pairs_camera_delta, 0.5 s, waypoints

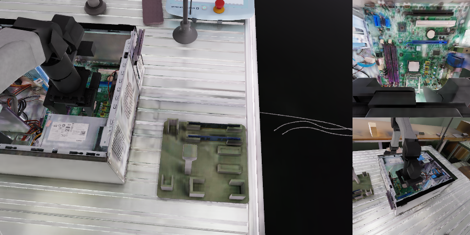R -250 -3 693, 1 42 91, 100 7 -5, 67. Camera 676, -2 -45 -89

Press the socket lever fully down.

position x=-1 y=+21 z=+10 rotation rx=-3.5 ry=-0.2 rz=+0.2 grip=+1
